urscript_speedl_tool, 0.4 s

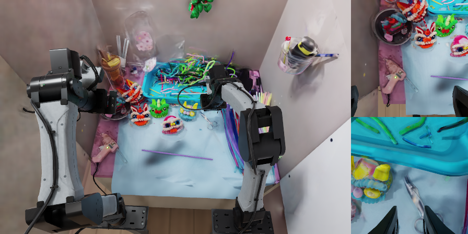R 130 777 545, -17 93 31, 98 13 15, 28. L -244 540 394, 2 87 49, 100 1 -5, 98. Camera 860, -1 84 54, 100 1 0

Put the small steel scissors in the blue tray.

speedl(in_tool([-0.045, 0.012, 0.023, 0.03, -0.07, -0.58]), a=5) # right
rq_move(173) # right
speedl(in_tool([0.000, 0.000, 0.000, 0.00, 0.00, 0.00]), a=5) # left
rq_move(0) # left
